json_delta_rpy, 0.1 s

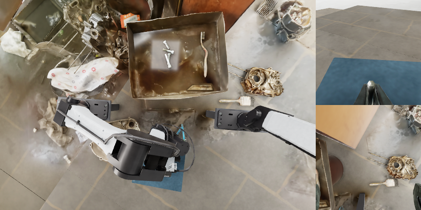R 272 -356 690, 43 -1 -90, -1 -100 0, 98. L -270 -44 295, -98 -3 -21, -3 100 -1, 8. Camera 39 5 933, -1 3 -100, 7 -100 -3

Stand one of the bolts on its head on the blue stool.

{"left": {"position": {"x": -0.4, "y": -0.2, "z": 0.3}, "grip": 0.00}}
